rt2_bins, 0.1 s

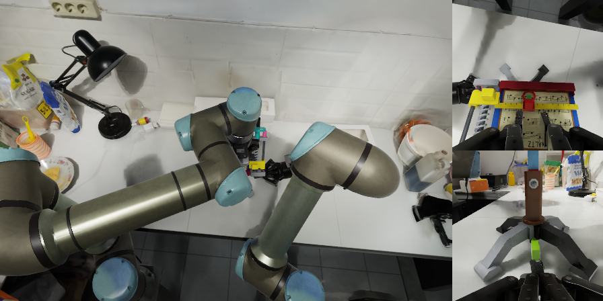R 468 -156 29, -11 93 -34, 99 11 -1, 1. L 375 -51 334, 21 4 -98, -13 99 1, 23. Camera -96 -38 1053, 56 2 -83, 6 -100 2

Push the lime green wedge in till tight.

0 128 123 131 128 128 128 255 128 128 128 128 128 128 187
